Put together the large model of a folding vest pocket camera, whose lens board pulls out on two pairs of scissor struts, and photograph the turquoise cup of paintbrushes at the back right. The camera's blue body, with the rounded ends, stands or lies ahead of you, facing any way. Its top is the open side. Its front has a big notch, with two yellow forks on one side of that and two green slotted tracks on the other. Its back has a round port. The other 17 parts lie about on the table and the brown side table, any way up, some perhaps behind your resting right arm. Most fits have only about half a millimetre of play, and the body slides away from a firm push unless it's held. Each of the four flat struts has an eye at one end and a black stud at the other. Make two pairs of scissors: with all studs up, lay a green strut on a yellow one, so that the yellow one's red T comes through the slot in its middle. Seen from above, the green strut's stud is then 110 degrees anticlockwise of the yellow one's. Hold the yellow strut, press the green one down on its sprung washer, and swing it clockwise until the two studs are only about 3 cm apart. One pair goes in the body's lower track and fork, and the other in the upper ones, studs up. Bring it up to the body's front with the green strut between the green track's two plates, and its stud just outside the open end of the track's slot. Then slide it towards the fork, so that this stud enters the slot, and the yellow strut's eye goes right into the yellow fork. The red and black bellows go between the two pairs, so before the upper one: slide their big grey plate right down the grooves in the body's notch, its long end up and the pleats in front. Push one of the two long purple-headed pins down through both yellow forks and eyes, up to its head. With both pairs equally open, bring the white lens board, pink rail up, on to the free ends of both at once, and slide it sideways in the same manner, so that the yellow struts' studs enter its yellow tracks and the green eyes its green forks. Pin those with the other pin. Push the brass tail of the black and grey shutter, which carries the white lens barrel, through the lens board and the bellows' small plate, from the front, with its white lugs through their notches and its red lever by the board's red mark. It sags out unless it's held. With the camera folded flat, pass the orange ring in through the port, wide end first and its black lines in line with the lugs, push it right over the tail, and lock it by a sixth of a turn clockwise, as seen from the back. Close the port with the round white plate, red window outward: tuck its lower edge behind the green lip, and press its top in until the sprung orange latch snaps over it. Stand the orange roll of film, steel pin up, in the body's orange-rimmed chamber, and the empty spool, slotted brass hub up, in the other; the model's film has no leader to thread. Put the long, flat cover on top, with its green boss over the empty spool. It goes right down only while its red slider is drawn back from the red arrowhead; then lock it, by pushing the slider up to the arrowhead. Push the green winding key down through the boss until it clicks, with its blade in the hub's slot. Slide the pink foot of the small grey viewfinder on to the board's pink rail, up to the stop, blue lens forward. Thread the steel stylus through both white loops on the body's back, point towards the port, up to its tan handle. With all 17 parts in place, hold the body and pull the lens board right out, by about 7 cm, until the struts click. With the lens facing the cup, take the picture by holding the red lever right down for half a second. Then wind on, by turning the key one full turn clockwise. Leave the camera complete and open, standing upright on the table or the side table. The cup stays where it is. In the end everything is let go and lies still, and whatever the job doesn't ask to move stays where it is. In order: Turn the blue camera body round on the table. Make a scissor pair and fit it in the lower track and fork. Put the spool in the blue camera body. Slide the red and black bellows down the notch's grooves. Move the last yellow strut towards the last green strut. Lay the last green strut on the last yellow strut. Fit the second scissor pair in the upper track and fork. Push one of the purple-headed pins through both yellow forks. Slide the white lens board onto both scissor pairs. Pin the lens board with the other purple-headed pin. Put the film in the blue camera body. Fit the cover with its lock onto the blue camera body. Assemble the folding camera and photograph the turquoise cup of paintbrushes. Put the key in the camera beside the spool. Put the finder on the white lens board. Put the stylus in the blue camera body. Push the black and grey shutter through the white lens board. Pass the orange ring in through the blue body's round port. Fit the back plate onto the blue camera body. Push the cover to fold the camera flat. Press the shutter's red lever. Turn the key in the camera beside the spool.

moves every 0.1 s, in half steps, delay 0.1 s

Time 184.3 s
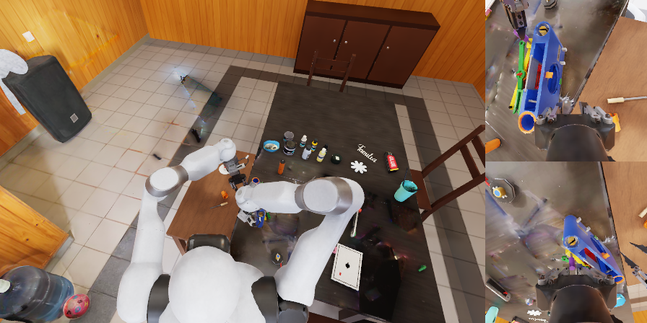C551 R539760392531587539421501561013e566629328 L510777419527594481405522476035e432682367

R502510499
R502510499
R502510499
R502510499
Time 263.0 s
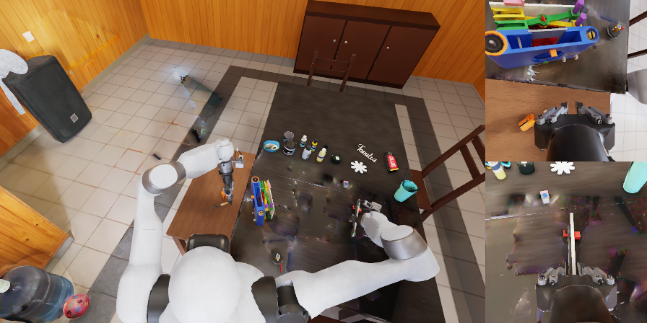C551 R657788389522586546591499459026e615655300 L495771400511591461488462408016e432671364

hold
hold
hold
R501502502500500500475
R501502502500500500475
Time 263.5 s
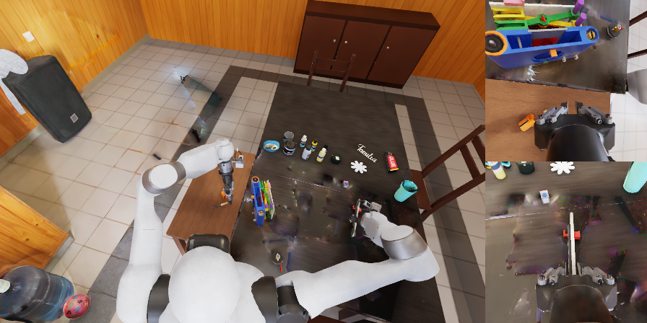C551 R657789389522586546591499459021e615656301 L495771400511591461488462408016e432671364

R500502500500500500484
R500502500500500500487
R500502500501500502487
R500502500501500502487
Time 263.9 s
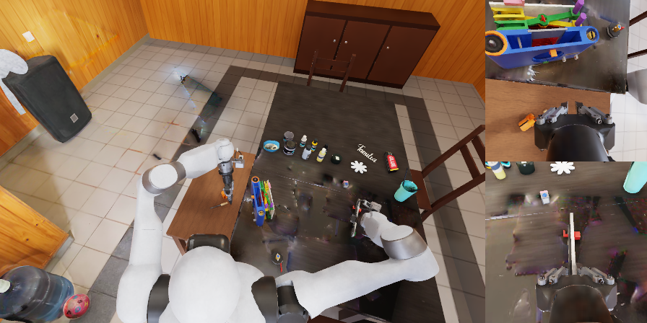C551 R658789389522586546591499459014e615656301 L495771400511591461488462408016e432671364

hold
hold
hold
R500466500
R500430500
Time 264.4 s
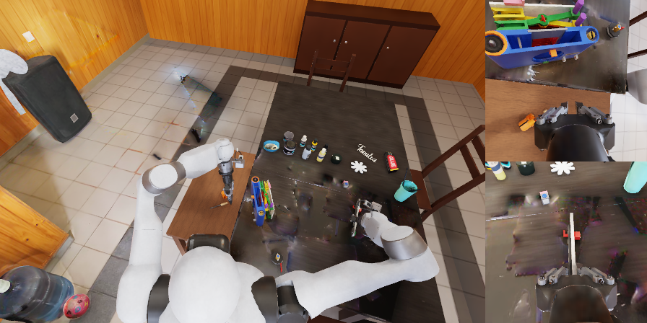C551 R658788389521586546591499459014e615655300 L495771400511591461488462408016e432671364

R503438510
R502474508
hold
R498496501
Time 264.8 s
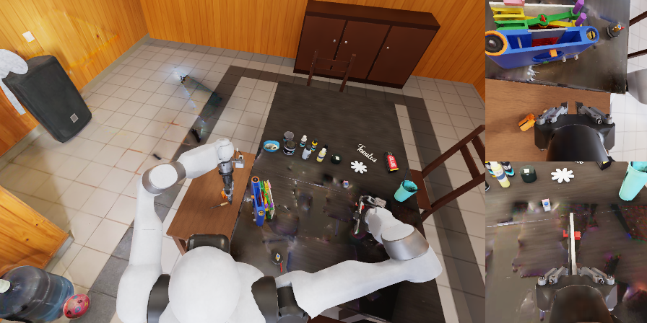C551 R658780389521586546591499459014e612651299 L495771400511591461488462408016e432671364

R499496502
R499496504
R499496504
R499496504
R501496502
hold
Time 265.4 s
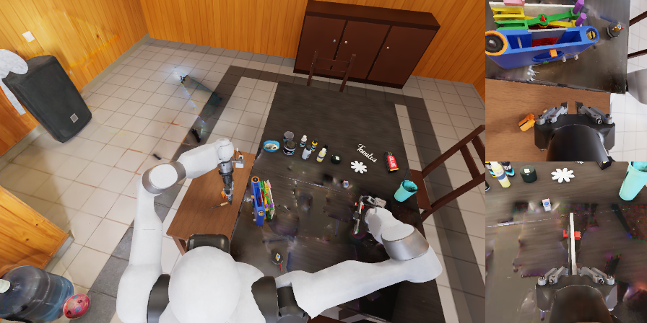C551 R658780389521586546591499459014e612650299 L495771400511591461488462408016e432671364

L495498503504504499500e491494498
L480490518515516496500e473482493
L464474534531534492500e448466483
L462452545542548487500e426452472
